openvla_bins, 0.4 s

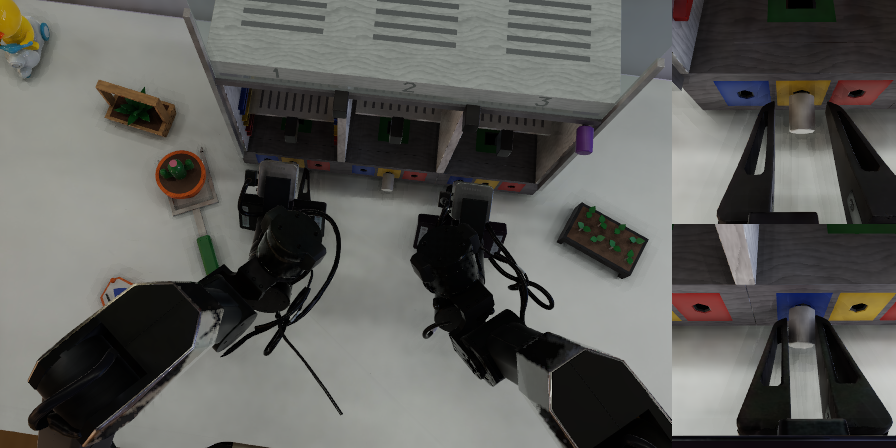R 160 -38 867, 11 -73 67, 99 12 -4, 18. L -60 -63 873, 10 -74 66, 99 11 -2, 33. Camera 855, 0 -26 -97

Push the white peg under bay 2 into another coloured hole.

127 134 123 128 128 128 90 98 155 99 125 128 129 90
